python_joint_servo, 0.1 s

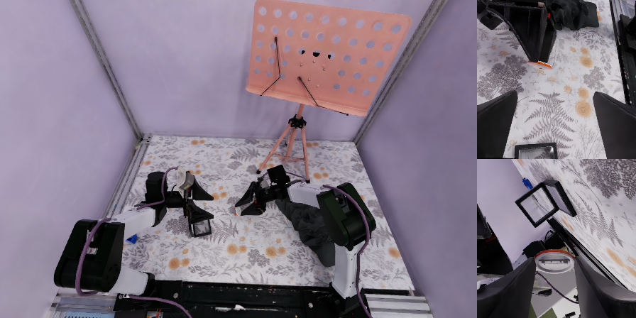R joints 25 117 67 -10 -52 63, 305 16 83, -5 86 -51, -37 -49 -79, 42. L joints -9 85 33 24 77 10, 271 125 156, 13 -99 -9, -95 -15 27, 79. Camera -105 18 875, 64 2 -77, 4 -100 1
right.servo_j([0.435, 2.037, 1.170, -0.166, -0.907, 1.095])
right.gripper.move(0.042)
left.servo_j([-0.162, 1.487, 0.574, 0.413, 1.349, 0.178])
left.gripper.move(0.079)

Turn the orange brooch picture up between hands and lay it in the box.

right.servo_j([0.413, 1.974, 1.050, 0.212, -1.075, 1.286])
right.gripper.move(0.000)
left.servo_j([-0.218, 1.583, 0.604, 0.718, 1.360, -0.037])
left.gripper.move(0.078)
